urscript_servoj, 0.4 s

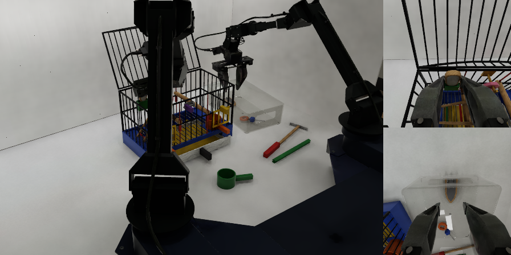R joints -3 49 -29 -2 72 6, 542 -312 71, -2 -2 -100, -12 -99 2, 44. L joints -36 24 20 -78 -34 53, 495 66 177, 88 2 -48, 4 -100 1, 29. Camera -485 553 668, 72 -48 -50, -56 -83 0
servoj([-0.0452, 0.8548, -0.5126, -0.0343, 1.2538, 0.1060]) # right
rq_move(94) # right
servoj([-0.6344, 0.4102, 0.3447, -1.3559, -0.5970, 0.9316]) # left
rq_move(148) # left

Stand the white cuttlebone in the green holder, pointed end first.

rq_move(90) # right
servoj([-0.6219, 0.4146, 0.3086, -1.4892, -0.5549, 1.0560]) # left
rq_move(255) # left
